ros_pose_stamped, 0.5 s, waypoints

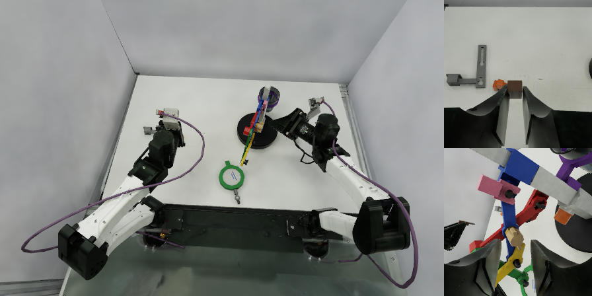R 331 -127 221, 70 68 -22, 27 -54 -80, 38. L 293 235 222, 98 1 -22, 1 -100 1, 15. Camera -159 42 930, 47 3 -88, 6 -100 0
right_pose: {position: {x: 0.3315, y: -0.1273, z: 0.2214}, orientation: {x: -0.777, y: 0.072, z: -0.407, w: 0.475}}
right_gripper: {position: 0.0382}
left_pose: {position: {x: 0.2930, y: 0.2353, z: 0.2222}, orientation: {x: 0.782, y: 0.005, z: 0.624, w: 0.000}}
left_gripper: {position: 0.0155}

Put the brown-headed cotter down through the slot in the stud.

right_pose: {position: {x: 0.3485, y: -0.1236, z: 0.2232}, orientation: {x: -0.732, y: -0.071, z: -0.312, w: 0.601}}
right_gripper: {position: 0.0383}
left_pose: {position: {x: 0.2929, y: 0.2353, z: 0.2221}, orientation: {x: 0.782, y: 0.004, z: 0.623, w: 0.000}}
left_gripper: {position: 0.0000}
